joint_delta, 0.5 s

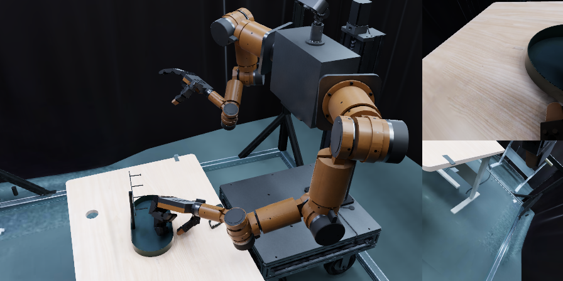R joints 84 -99 56 71 -104 -125 -44, 333 -554 186, 76 1 -65, 0 100 2, 150, tips -94 -46 167, -184 -207 116, -160 -231 112, -37 -90 43, -19 -109 36. L joints -96 -94 -103 70 -94 -39 -41, 562 185 21, 27 29 -92, 92 -36 15, 39, tips -96 76 147, -96 115 149, -72 132 148, -37 91 43, -19 109 35. Camera 787 1239 1165, -28 -77 -56, -94 34 0

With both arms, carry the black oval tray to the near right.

Ri500500500m500500500r500500500l500500499 L488509516471468512527478t500505495i513481491m514479491r500500500l500500499
